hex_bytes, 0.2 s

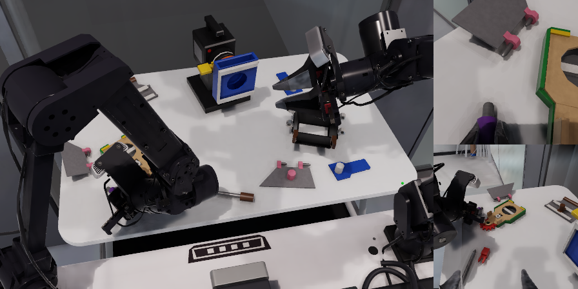R 114 503 545, -95 32 1, 2 0 100, 40. L -192 686 466, -66 59 45, 56 -1 83, 14. Camera 698, 0 76 65, 100 0 0

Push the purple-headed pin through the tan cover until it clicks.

8008008008008008008E17FD8037FC800800800F8E
